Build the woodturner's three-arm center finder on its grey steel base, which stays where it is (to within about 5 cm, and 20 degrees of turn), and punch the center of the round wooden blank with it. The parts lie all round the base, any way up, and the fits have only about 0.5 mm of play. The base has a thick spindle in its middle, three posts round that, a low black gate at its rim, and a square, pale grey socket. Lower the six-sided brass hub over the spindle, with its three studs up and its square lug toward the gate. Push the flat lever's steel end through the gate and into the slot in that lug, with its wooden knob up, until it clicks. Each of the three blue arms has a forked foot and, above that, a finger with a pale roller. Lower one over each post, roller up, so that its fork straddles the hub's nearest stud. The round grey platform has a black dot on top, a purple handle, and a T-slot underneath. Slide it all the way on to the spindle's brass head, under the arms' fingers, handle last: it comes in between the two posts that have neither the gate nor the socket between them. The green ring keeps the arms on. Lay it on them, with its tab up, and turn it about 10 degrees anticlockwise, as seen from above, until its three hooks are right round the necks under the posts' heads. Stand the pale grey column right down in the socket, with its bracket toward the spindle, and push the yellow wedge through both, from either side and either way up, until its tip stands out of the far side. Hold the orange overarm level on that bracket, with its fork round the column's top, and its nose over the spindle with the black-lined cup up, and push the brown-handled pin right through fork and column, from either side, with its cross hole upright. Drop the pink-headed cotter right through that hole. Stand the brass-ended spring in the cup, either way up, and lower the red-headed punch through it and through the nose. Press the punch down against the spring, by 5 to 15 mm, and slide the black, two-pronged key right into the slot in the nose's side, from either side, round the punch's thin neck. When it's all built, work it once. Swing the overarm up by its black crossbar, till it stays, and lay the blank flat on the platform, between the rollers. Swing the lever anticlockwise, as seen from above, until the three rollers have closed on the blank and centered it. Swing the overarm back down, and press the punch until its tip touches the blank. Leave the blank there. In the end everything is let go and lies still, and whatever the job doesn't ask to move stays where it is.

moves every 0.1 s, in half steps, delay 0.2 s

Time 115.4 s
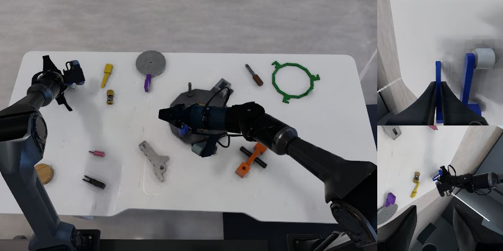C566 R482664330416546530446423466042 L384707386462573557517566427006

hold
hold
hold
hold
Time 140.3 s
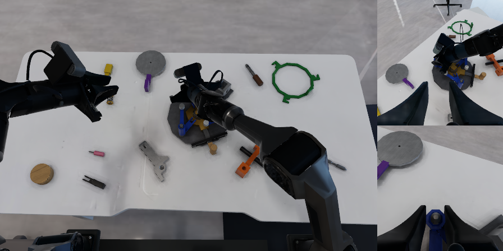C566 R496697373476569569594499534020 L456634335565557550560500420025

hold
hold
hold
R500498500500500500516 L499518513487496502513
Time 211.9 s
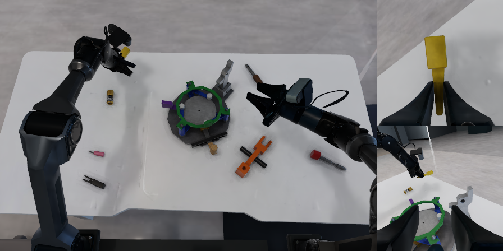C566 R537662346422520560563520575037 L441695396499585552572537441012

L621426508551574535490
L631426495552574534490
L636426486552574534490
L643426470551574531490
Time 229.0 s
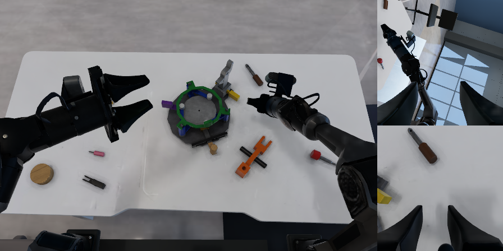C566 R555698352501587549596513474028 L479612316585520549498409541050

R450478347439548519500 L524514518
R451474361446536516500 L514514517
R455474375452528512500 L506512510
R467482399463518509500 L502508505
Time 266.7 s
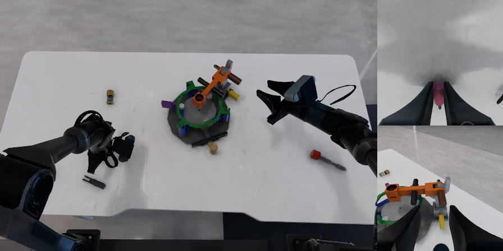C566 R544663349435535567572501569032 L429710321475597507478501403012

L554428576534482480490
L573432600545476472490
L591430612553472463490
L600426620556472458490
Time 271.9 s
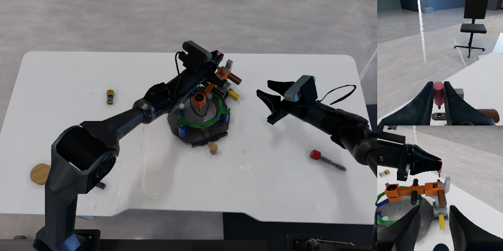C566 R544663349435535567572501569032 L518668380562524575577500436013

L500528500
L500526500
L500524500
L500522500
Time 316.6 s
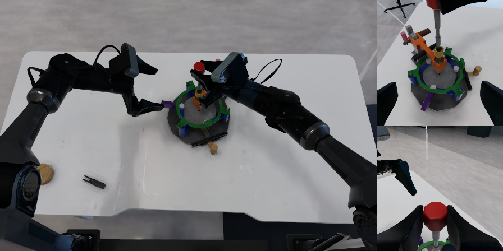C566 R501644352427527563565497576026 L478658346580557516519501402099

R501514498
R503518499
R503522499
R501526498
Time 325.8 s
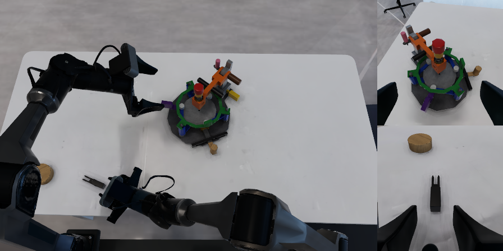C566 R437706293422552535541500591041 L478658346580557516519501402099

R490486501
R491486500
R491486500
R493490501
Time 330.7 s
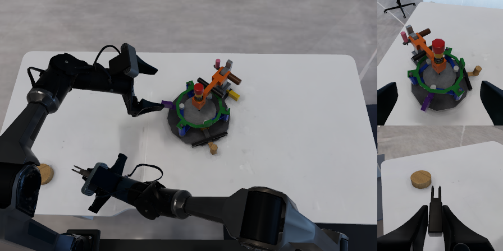C566 R431679299416540537541501591015 L478658346580557516519501402099

R565334515511504525490
R574338511513504526490
R582338509512506527490
R594344509514506528490
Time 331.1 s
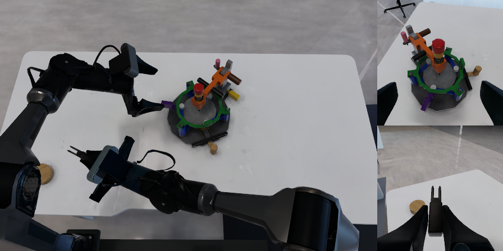C566 R440652302413526541543501590015 L478658346580557516519501402099

R601350508514506528490
R612358509517508528490
R620364510518510529490
R634376510519512527490
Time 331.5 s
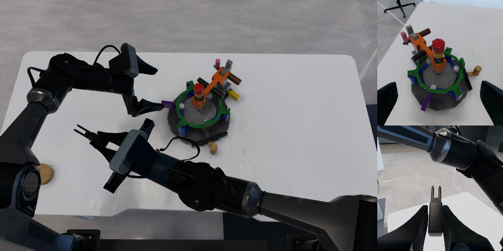C566 R455628303411510545546502589015 L478658346580557516519501402099

R643384511522514526490
R652402511526516524490
R659416510528518520490
R665446507531520515490
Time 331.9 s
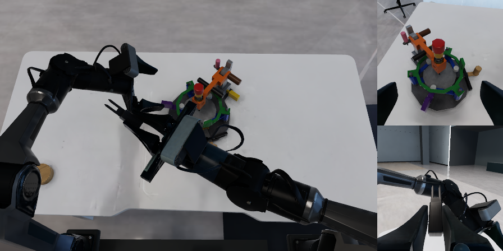C566 R478609305415493552552498585015 L478658346580557516519501402099

R668466502534522510490
R655506497530522499490
R641538494526522490490
R607582500514518478490
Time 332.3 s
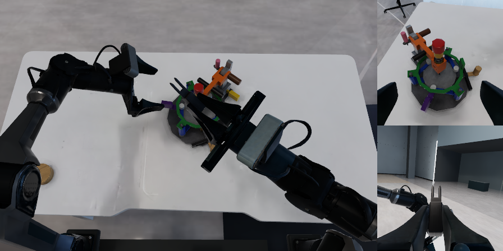C566 R506603307423480561563487576015 L478658346580557516519501402099

R582614509503514470490
R550636530487508465490
R529648543474504465490
R508648559463502468490
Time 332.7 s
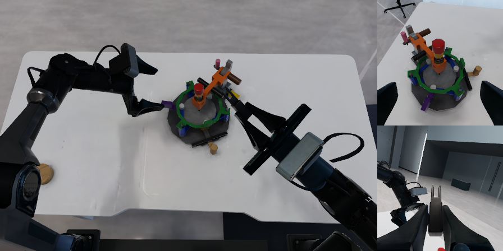C566 R522620311428490569569474568015 L478658346580557516519501402099

R497654571454500472490
R492656576451500477490
R490654575452500480490
R491646566454498484490
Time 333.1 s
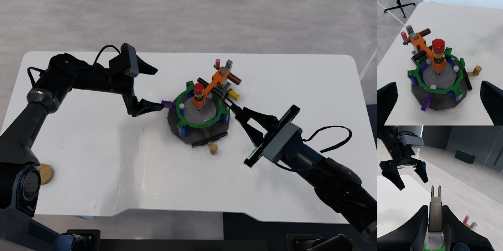C566 R524646322431520569566478572015 L478658346580557516519501402099

R493638558457498487490
R492624544464498491490
R492614535469498494490
R481582530481498497490
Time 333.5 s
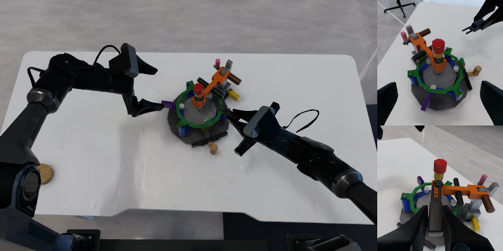C566 R523671333434544561564491576015 L478658346580557516519501402099

R471554532493500501490
R465522531
R462504527
R472496517
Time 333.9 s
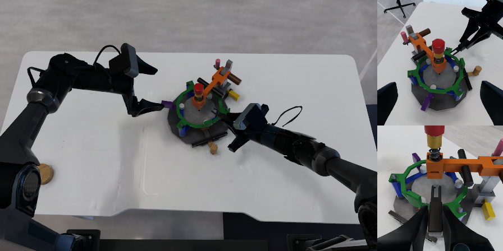C566 R520684338436551557565496576015 L478658346580557516519501402099

R484498507
R495502502
hold
hold
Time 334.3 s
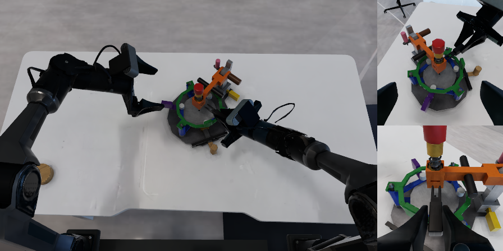C566 R517683340435550558565496576015 L478658346580557516519501402099

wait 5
R497496501
R496494500
R495498502
R496502503498500499490
R495502504
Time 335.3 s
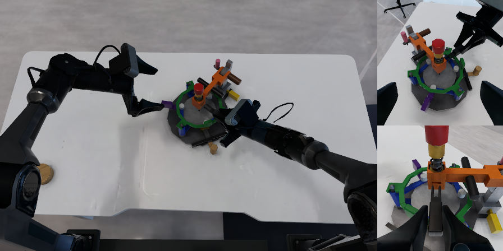C566 R516683340435549557564496577015 L478658346580557516519501402099

R497502505
R496502503
hold
hold
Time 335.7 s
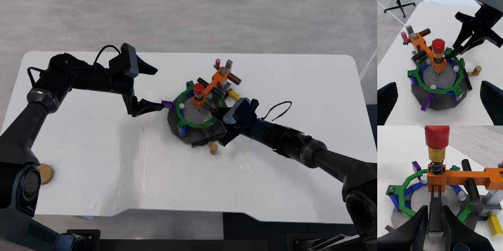C566 R515682341435549557564496577015 L478658346580557516519501402099

hold
hold
hold
hold
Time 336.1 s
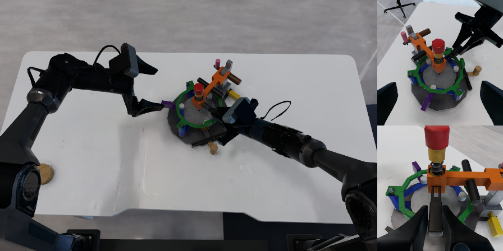C566 R515683341435550557565497576015 L478658346580557516519501402099

hold
hold
hold
R501500498499498497490
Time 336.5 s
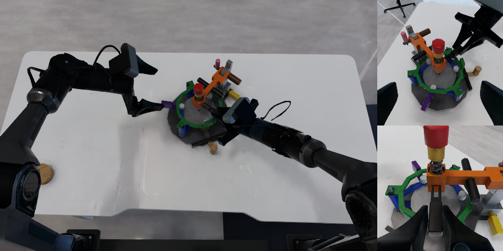C566 R515683341435550557565497576015 L478658346580557516519501402099

R500502500
hold
hold
hold
hold
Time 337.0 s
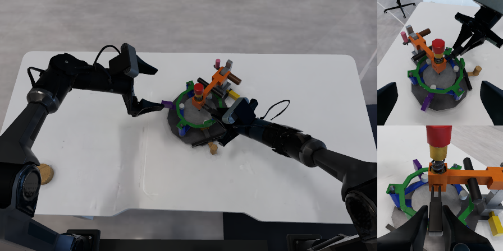C566 R515683341435551556563496577015 L478658346580557516519501402099

hold
R501502503
R502502505
R500500504
R498500503
R498500503
R496500503
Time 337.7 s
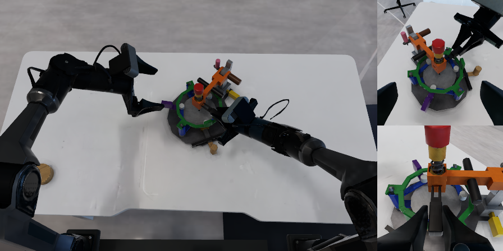C566 R515683341435551556564496577015 L478658346580557516519501402099

hold
hold
hold
hold
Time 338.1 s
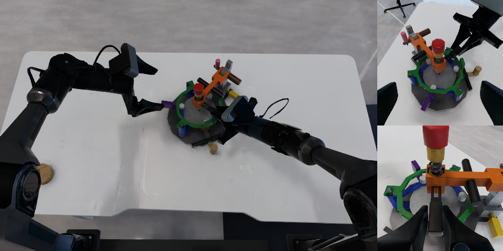C566 R514683342435551556564496577015 L478658346580557516519501402099

L519502506498496503460
L540504515495492509460
L571500525495486513460
L591498530494480515460
L598492529497478510460
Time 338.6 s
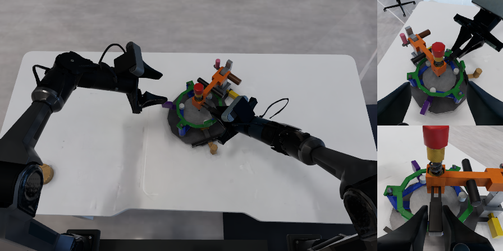C566 R514683342435551556564496577015 L484657347578560517521500402053

L599488528499476506464
L580496521502480501480
L565504515503484499500
L535518510504490500500
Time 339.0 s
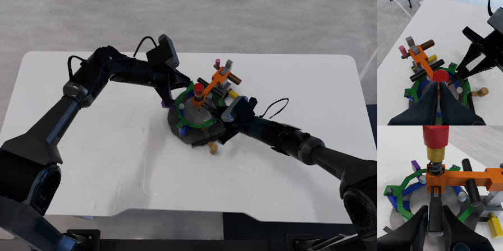C566 R514683342435551556564496577015 L500656350573564523531499405000

L516528509503494502500
L503522506
L503516504
L503508502
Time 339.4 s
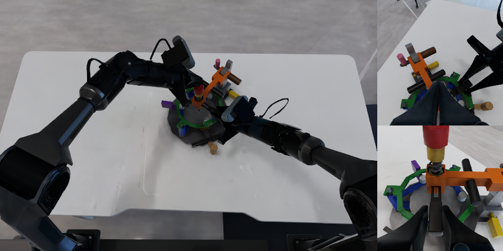C566 R514683342435551556564496577015 L504659352572564527535500406000

L504504500
L503504499
L503504499
hold
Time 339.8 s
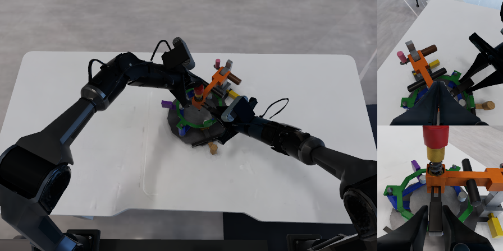C566 R514683342435551556564496577015 L505660352571564527535500406000

hold
hold
hold
hold
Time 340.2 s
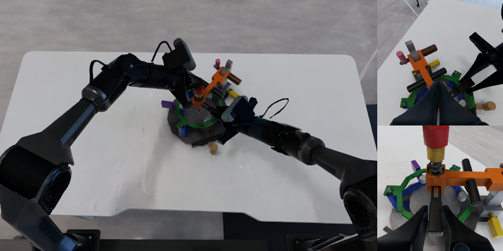C566 R514683342435551556564496577015 L505661352571564528535501407000

R497500501 L501506503
R495500502 L503512504499500497500
R494500503 L503516504
R494500503498502499490 L501518503
R496500503 L499518502
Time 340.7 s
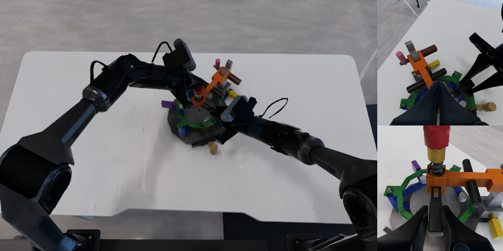C566 R514683342435551556563496577015 L505662352572564527535500406000

L498518503
L498518503
L499518502
L499518502
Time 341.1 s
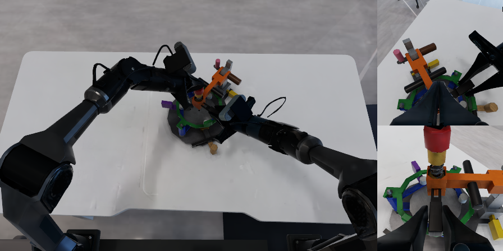C566 R513683342436552556564496577015 L505664352572563528535500406000

L499518502
L497516501
L497516501
L497516501
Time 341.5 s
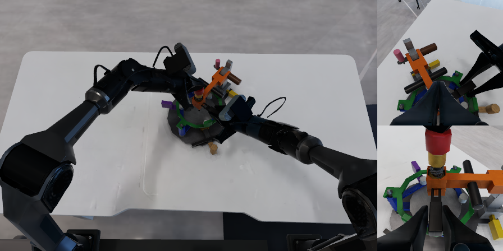C566 R513683342436552556564496577015 L506664352573563528536501407000

L497514501
L497514501
L497514501
L497512501
L498510499
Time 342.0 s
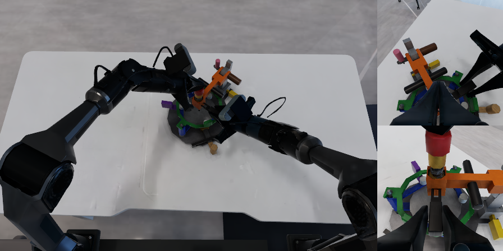C566 R513683342436552556564496577015 L506665352573563528536501407000

L498508499
L498506499
L497504501
L498504499
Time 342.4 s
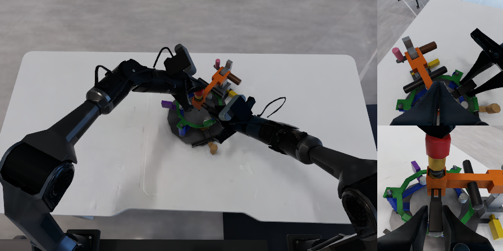C566 R513683342436552556564496577015 L506666352573563528536500407000

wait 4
R497500501
R496498503
R493498505
R489498508
R488498509
R487498511
R487498511
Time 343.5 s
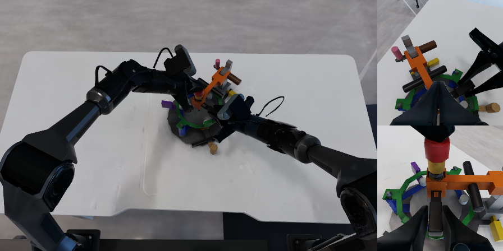C566 R512683343436552556564496577015 L506666352572563527535500407000

R487498511
R487498511
R487498511
R488498509
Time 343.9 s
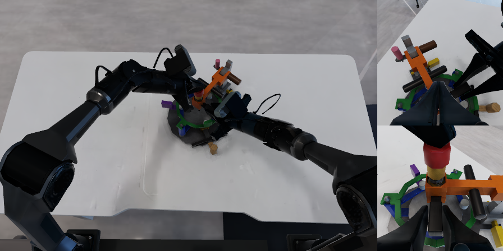C566 R510683345436552556564496577015 L505666352572563528536500407000

R491498509
R491498509
R491498509
R492498507
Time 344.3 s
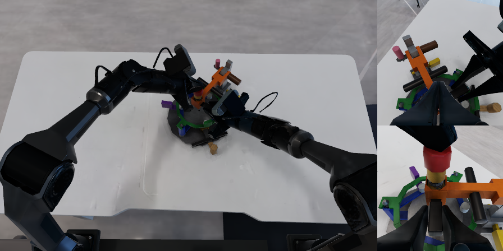C566 R509683346436552556564496576015 L505666352572563528536500407000

R500500500
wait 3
R498496499502502501490
R497492498504506500490
R495494502
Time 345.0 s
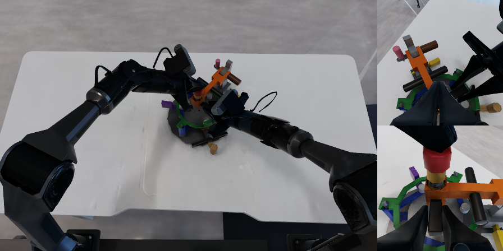C566 R509683346436552557565497576015 L505666352572563528536500407000

R492496502
R494496503
R493496505
R493496505
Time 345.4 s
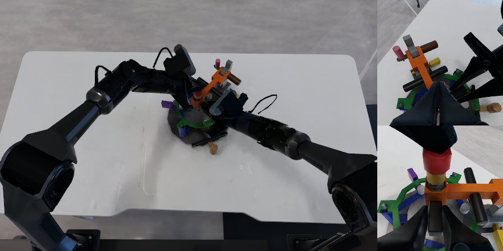C566 R508683346438552559567496574015 L505666352572563528536500407000

R494496503
R494496503
R495496502
R495496502
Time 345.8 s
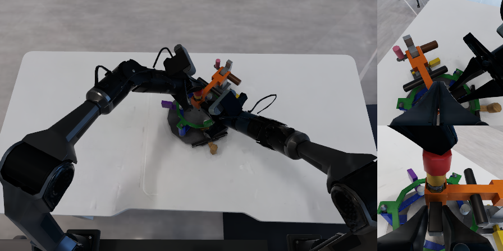C566 R508683346438552559567496574015 L505666352572563528536500407000

R496496503
R497496501
R497496501
R497496501
